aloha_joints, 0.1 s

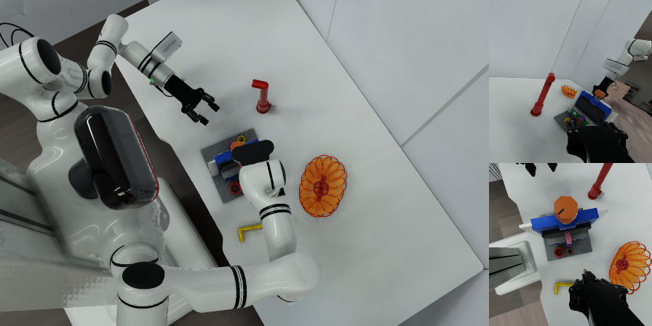R joints 61 87 -145 -91 -113 -74 -179, 313 -120 105, 7 4 -100, 96 -28 6, 14. L joints -16 -122 17 46 129 110 -77, 288 155 126, 39 -87 -29, -77 -48 42, 55. Camera 144 -314 1347, 13 24 -96, 87 -49 -1
[-0.286, -2.132, 0.305, 0.796, 2.257, 1.916, -1.345, 1.00, 1.059, 1.527, -2.522, -1.586, -1.966, -1.288, -3.131, 0.25]

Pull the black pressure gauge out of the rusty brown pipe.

[-0.286, -2.132, 0.305, 0.796, 2.257, 1.916, -1.345, 1.00, 0.885, 1.404, -2.508, -1.667, -2.018, -1.158, -3.150, 0.00]
